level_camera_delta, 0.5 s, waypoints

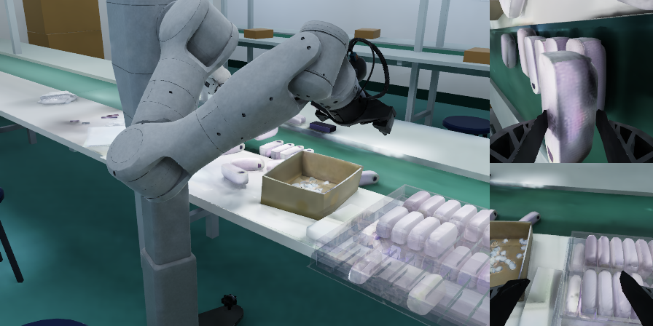R 234 269 882, 49 60 63, 79 -1 -61, 82. L 64 496 1591, 66 59 -46, -39 80 46, 43. Camera 557, 0 36 93, 100 0 0

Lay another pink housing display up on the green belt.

L493549502495491499487
